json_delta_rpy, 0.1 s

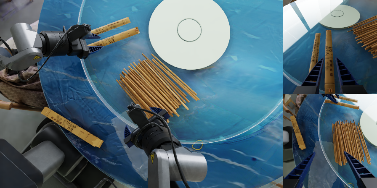R 346 -223 164, 13 48 -86, 97 -26 0, 100. L 489 108 69, 66 -39 -65, -51 -86 0, 39. Camera 337 -236 914, 11 9 -99, 62 -79 0

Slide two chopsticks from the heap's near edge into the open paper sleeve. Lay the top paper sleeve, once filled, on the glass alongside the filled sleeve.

{"left": {"position": {"x": -10.2, "y": 6.5, "z": 11.6}, "grip": 0.55}}
